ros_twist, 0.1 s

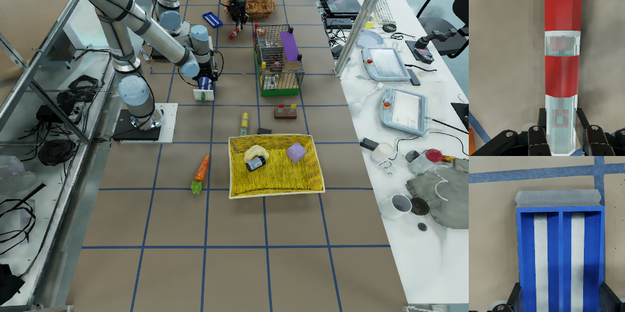R 268 -113 22, 0 1 -100, 100 -5 0, 73. L 458 422 25, 0 0 -100, -87 49 0, 30. Camera 428 -1120 979, 0 50 -87, 100 0 0

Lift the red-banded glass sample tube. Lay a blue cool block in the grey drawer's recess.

right_twist: {linear: {x: 0.000, y: 0.000, z: 0.000}, angular: {x: 0.00, y: -0.06, z: 0.01}}
right_gripper: {position: 0.088}
left_twist: {linear: {x: 0.000, y: 0.000, z: 0.000}, angular: {x: 0.00, y: 0.00, z: 0.00}}
left_gripper: {position: 0.000}
